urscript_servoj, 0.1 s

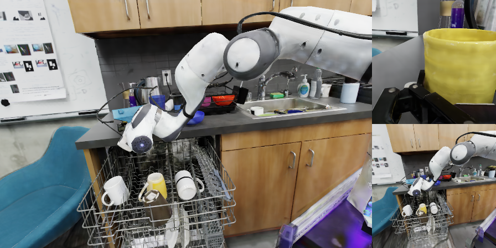R joints 30 68 5 -62 -127 125 -40, 830 382 46, 99 -15 -4, -15 -99 -1, 84. Camera -67 573 306, 83 -47 -32, -51 -86 -7
servoj([0.5313, 1.1812, 0.0822, -1.0767, -2.2220, 2.1766, -0.7039])
rq_move(12)

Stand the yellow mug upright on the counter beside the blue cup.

servoj([0.5289, 1.1717, 0.0820, -1.0931, -2.2191, 2.1818, -0.7052])
rq_move(0)
